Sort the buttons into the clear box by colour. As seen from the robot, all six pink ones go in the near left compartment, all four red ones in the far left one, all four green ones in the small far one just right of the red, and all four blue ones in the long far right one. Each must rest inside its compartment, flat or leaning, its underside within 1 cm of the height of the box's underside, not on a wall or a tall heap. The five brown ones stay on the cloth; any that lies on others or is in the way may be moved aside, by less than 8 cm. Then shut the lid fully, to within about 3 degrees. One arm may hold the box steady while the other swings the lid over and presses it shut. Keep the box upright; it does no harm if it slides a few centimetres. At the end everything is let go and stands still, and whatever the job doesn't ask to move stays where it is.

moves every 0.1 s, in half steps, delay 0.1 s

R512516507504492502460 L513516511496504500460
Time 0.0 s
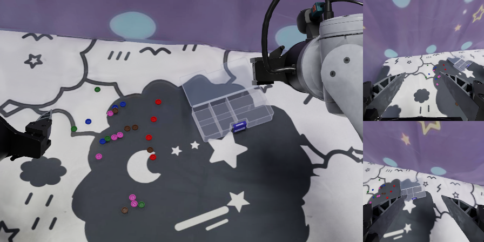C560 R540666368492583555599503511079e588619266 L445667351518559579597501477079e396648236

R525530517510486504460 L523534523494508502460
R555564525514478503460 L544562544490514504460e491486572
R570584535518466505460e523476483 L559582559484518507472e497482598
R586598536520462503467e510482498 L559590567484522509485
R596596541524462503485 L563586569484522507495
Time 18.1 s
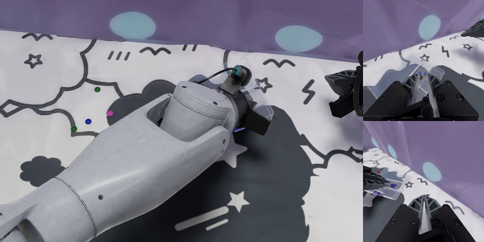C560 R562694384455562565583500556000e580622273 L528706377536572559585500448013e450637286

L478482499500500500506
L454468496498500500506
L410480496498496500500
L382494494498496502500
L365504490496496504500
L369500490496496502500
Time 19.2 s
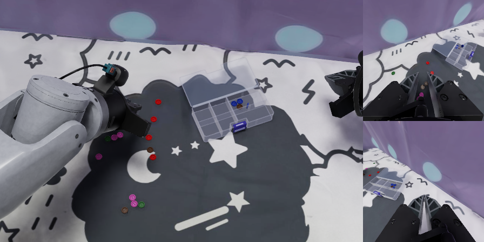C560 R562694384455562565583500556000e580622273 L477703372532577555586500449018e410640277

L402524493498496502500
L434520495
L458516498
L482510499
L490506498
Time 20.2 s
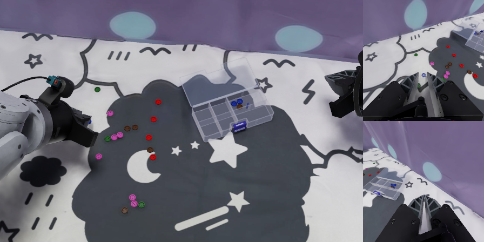C560 R562694384455562565583500556000e580622273 L458708371530578554587500451018e398636273

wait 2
L502510500498500500500
L502518498
L504520498
L504518498
L502512498498502500488
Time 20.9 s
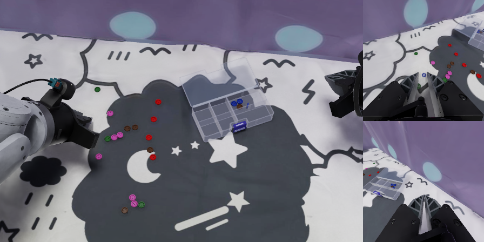C560 R562694384455562565583500556000e580622273 L458711371530578554587500451018e399636273

L502506496498502500488
L498504498500500502494
L498504498
L500504496
L500504496
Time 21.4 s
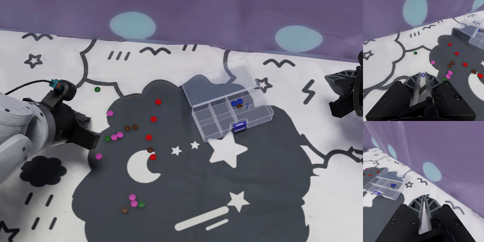C560 R562694384455562565583500556000e580622273 L459711371530578554587501451010e400637273

L500504496
L500504498
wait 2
L500490498
L500476498
L526462505
L553454512504498496491
L609454515508498494491
L639462517508498496504
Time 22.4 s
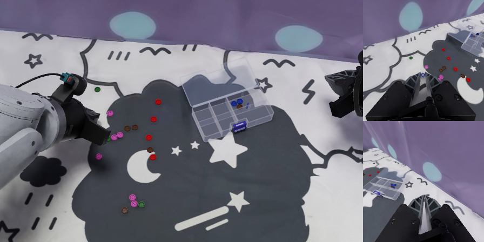C560 R562694384455562565583500556000e580622273 L465706371529579555588501452010e403637275

L663474514506500492500
L655486517506500494490
L653494515506500496491
L655492517506498494504
L635496514506498496500
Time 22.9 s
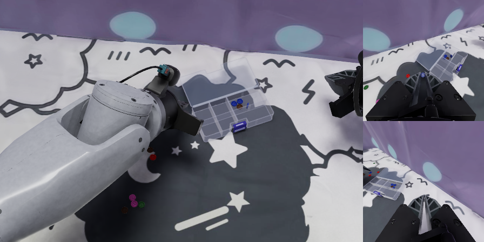C560 R562694384455562565583500556000e580622273 L503703374531575559588500453010e428642282

L613500511506500498490
L572506509
L546508506502500498504
L518508507
L508506504500500500490
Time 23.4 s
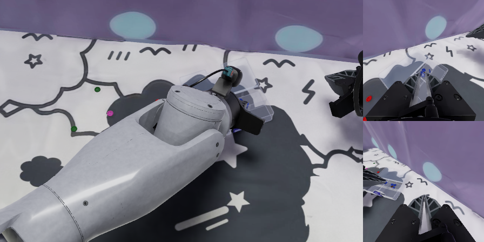C560 R562694384455562565583500556000e580622273 L524705376532572561589500453010e448639285

L502502504500500500514
L502498504502500498505
L502496504
L500496502
L500496502
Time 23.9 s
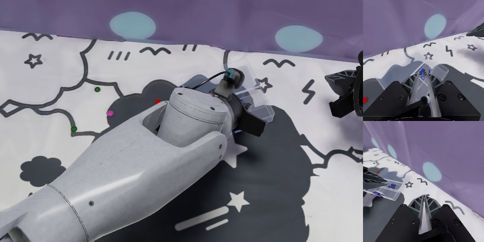C560 R562694384455562565583500556000e580622273 L524706376532572562588500453015e448639285

L500496504
L498498504
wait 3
L476484495498504502504
L453470488496510504500
L411480482492516506500
L383494472490524506500
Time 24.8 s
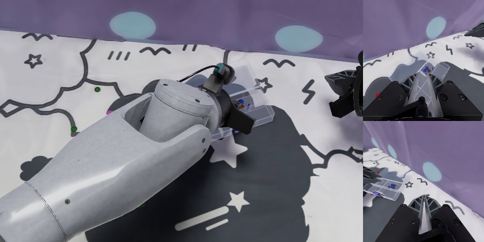C560 R562694384455562565583500556000e580622273 L518702375535574558586501448018e439639285

L363502472490526508500
L364504470490526510500
L367510472492524510500
L365518472492524510500
L381524476492522510500
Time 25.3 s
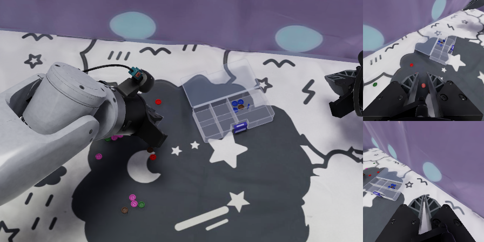C560 R562694384455562565583500556000e580622273 L486703366542581541570500429018e410634284

L397524481494518510500
L433522485496512506500
L456520492496506504500
L482510495
L492504500
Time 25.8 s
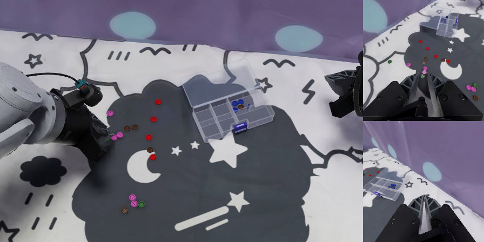C560 R562694384455562565583500556000e580622273 L468708362542585532561500421018e399627282

hold
hold
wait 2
L502512496
L502520494
L502524492
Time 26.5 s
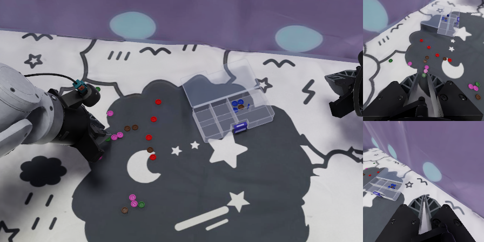C560 R562694384455562565583500556000e580622273 L467709362542585532561500421018e399627282

L500520496
L500512500500500502488
L498506500500500502488
L498504498500500500495
L498504498
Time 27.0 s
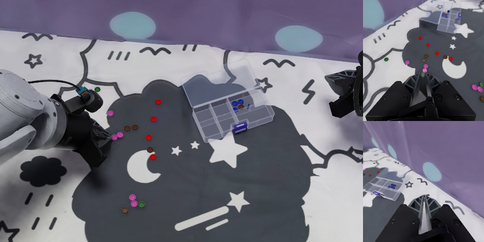C560 R562694384455562565583500556000e580622273 L468711362543584533561500420010e400628282

L496504496
L496504496
L498504498
L498504498
L498504498
L498504498
L498490498
L498476498
L526464509500496500500
L555452523502492498500
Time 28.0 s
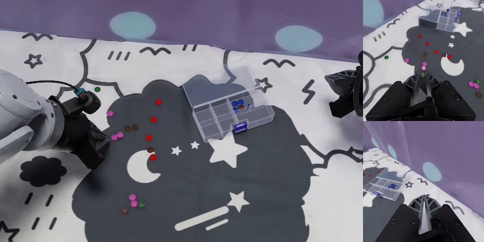C560 R562694384455562565583500556000e580622273 L467710361541586532562500421010e401628282

L608452535504488496500
L638460543506482496500
L660472540504482492500
L656486539502482492500
L632496536502484496500
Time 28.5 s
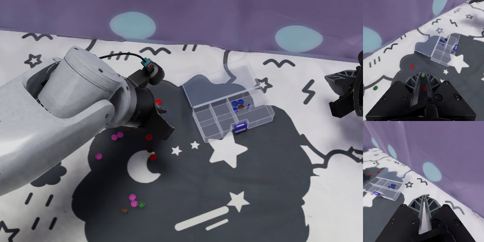C560 R562694384455562565583500556000e580622273 L495703371536584540573501431010e419632288

L616496531502486496500
L577502522502490496500
L551504514500494496500
L518508509e526484509
L510504506
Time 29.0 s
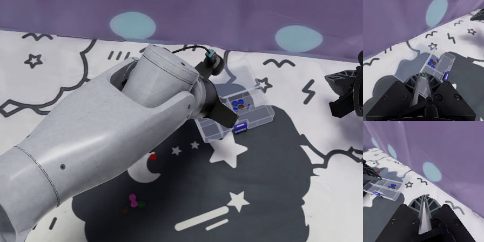C560 R562694384455562565583500556000e580622273 L515705376534583544579500439010e443632291

L500500506502500502505
L502496504502500500505
L506494502
L504494502
L504496502
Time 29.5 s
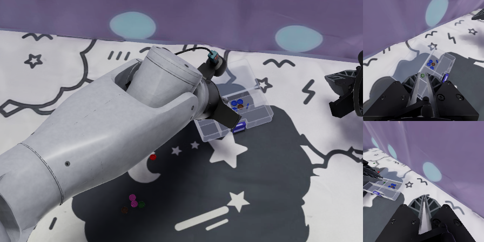C560 R562694384455562565583500556000e580622273 L515706376534583544579500439013e444631292

L502496504
L502496502
L502496502
hold
hold
hold
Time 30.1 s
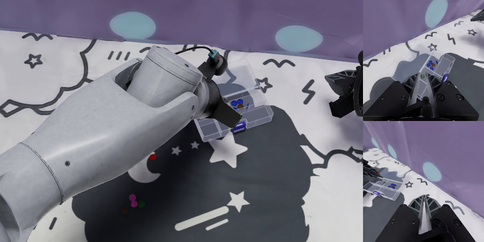C560 R562694384455562565583500556000e580622273 L516706376534583545579500439013e442631292

hold
L487486481500504500506
L474472463498508500506
L449482434498514500500
L434494411500520500500
L423506398498522502500
L423506396496524502500e376484468
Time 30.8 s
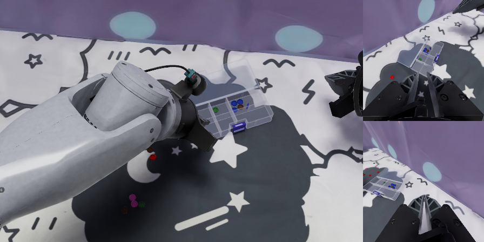C560 R562694384455562565583500556000e580622273 L505701362539583540571501430018e422635287

L425512397498524502500e384470469
L421520402500524504500
L432526411498520504500
L440530423496516504500
L461524446498510502500
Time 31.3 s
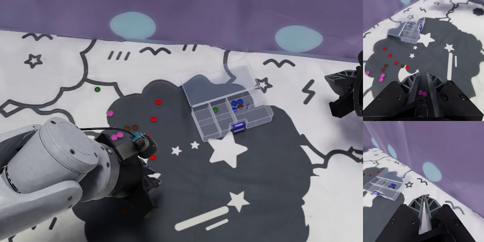C560 R562694384455562565583500556000e580622273 L488705338544584531556501417018e398630278

L474520465498506500500
L489512482
L494506494
hold
hold
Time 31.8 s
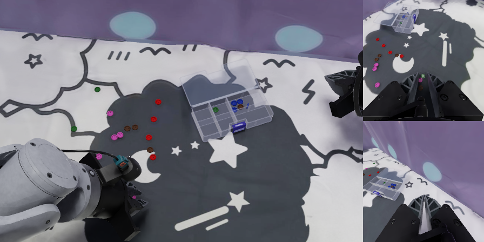C560 R562694384455562565583500556000e580622273 L484708332546585528552500415018e393628275

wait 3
L498512496
L496520494
L498522494
L502516498
L502508500500500500488
L500506498500500502488
